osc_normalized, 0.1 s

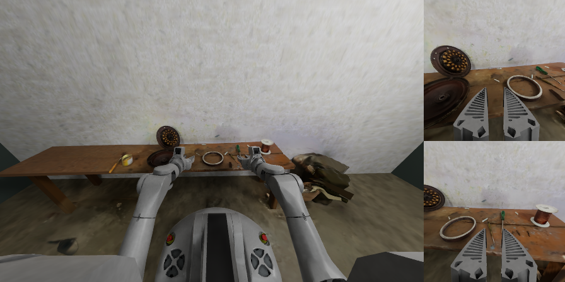R 500 -178 104, 90 11 -42, 12 -99 0, 45. L 499 173 105, 90 -11 -42, -12 -99 0, 46. Base. Camera -125 22 594, 86 0 -51, 0 -100 -1

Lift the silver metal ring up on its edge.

[0.000, 0.000, 0.000, 0.000, 0.000, 0.000, 0.24, 0.000, 0.000, 0.000, 0.000, 0.000, 0.000, 0.23, 0.031, 0.000, 0.000]
